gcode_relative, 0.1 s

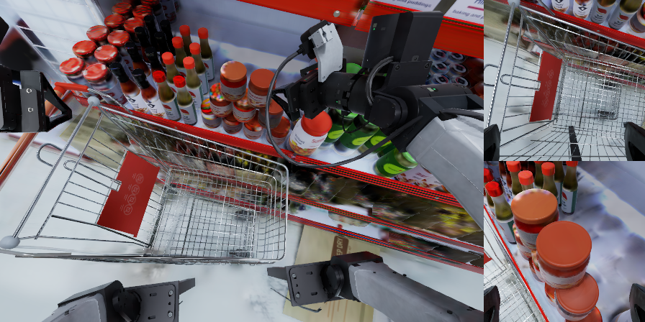R 372 -146 256, 73 46 -51, 56 -83 5, 87. L 276 264 319, 49 -1 -87, -5 -100 -1, 87. Camera 56 6 562, 44 -10 -89, -11 -99 5

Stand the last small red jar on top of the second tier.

T1 G91 G1 X-8.7 Y-8.0 Z5.2 A-0.8 B1.8 C-2.4 S86.5
T2 G91 G1 X0.0 Y0.0 Z0.0 A0.0 B0.0 C0.0 S86.5
